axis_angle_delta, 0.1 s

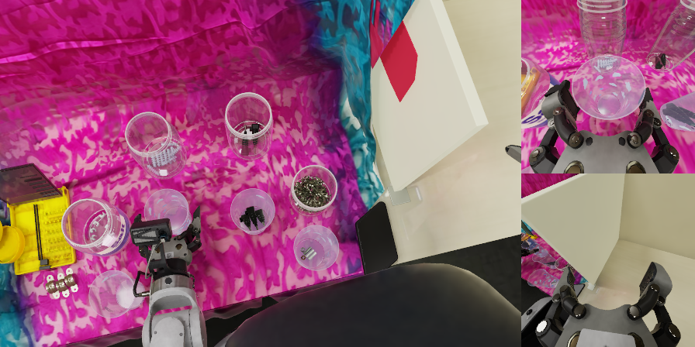R 354 -440 347, 88 39 -28, 40 -92 -2, 121. L 400 177 92, 94 -6 -33, -6 -100 0, 107. Camera 195 36 1046, 25 -6 -97, -23 -97 0

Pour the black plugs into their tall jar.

left position: -0.4 0.0 0.8; rotation: 0.96 -0.03 0.29 0.1; gripper: 10.9
